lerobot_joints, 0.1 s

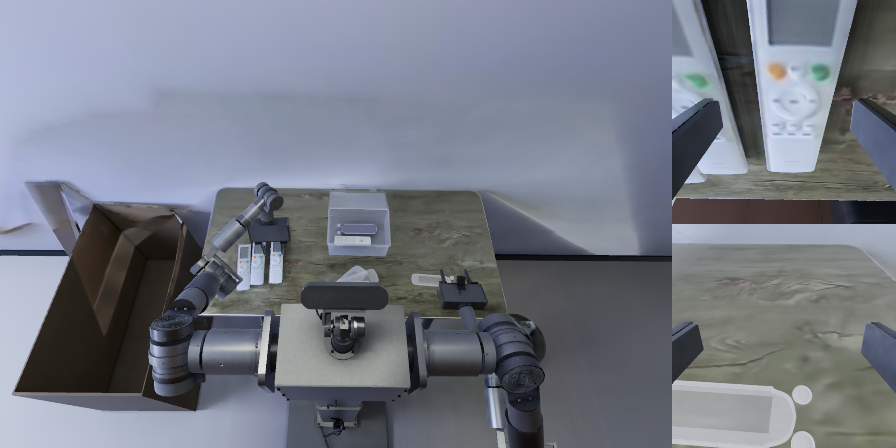R joints 61 -73 -76 -119 27 24 -6, 373 -428 84, 93 -2 -36, -1 -100 1, 80. L joints -131 -86 135 -80 -46 117 -54, 472 259 59, -29 -2 -96, 4 -100 0, 62. Camera -195 18 1370, 52 0 -86, 0 -100 1
{"right_j1.pos": 61.1, "right_j2.pos": -72.8, "right_j3.pos": -76.0, "right_j4.pos": -119.4, "right_j5.pos": 26.9, "right_j6.pos": 24.4, "right_j7.pos": -6.0, "right_grip.pos": 100, "left_j1.pos": -131.0, "left_j2.pos": -86.1, "left_j3.pos": 135.2, "left_j4.pos": -80.2, "left_j5.pos": -46.1, "left_j6.pos": 117.4, "left_j7.pos": -54.2, "left_grip.pos": 78}

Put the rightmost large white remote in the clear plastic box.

{"right_j1.pos": 61.2, "right_j2.pos": -72.8, "right_j3.pos": -75.8, "right_j4.pos": -119.7, "right_j5.pos": 27.0, "right_j6.pos": 24.8, "right_j7.pos": -5.9, "right_grip.pos": 100, "left_j1.pos": -131.1, "left_j2.pos": -87.2, "left_j3.pos": 136.4, "left_j4.pos": -77.3, "left_j5.pos": -45.2, "left_j6.pos": 115.9, "left_j7.pos": -52.7, "left_grip.pos": 79}
